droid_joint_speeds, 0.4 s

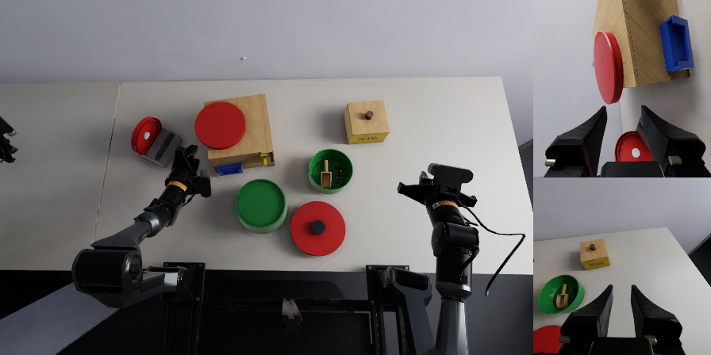R joints -13 45 -35 1 35 -1, 244 -353 258, 75 -16 -64, -20 -98 1, 24. L joints -1 85 -19 20 -34 78, 347 263 153, 86 -21 -46, -45 10 -89, 48. Camera -1 1 1031, 30 5 -95, 1 -100 -5

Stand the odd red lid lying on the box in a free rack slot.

[0.00, 0.00, 0.00, 0.00, 0.00, 0.00, 0.76, -0.02, 0.14, -0.01, -0.05, -0.16, 0.14, 0.50]
